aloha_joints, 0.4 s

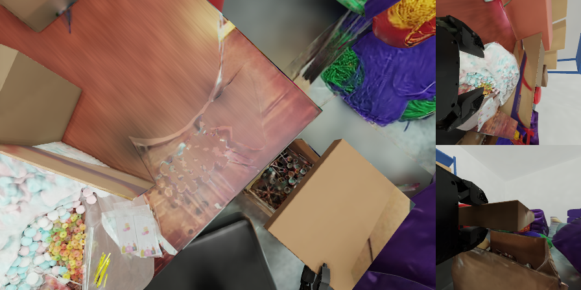R joints 66 -1 3 -94 -132 -17 73, -13 -403 -30, 74 -67 -4, -2 3 -100, 49. L joints 25 26 74 -151 8 75 -87, 268 442 269, 76 -33 -57, -39 -92 2, 82. Camera 433 -155 841, 2 -9 -100, -36 -93 8
[0.433, 0.462, 1.290, -2.630, 0.142, 1.312, -1.524, 1.00, 1.151, -0.018, 0.055, -1.646, -2.300, -0.293, 1.269, 0.60]

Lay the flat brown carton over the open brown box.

[0.433, 0.462, 1.290, -2.630, 0.142, 1.312, -1.524, 1.00, 0.900, -0.085, 0.145, -1.279, -2.430, -0.248, 1.408, 0.37]
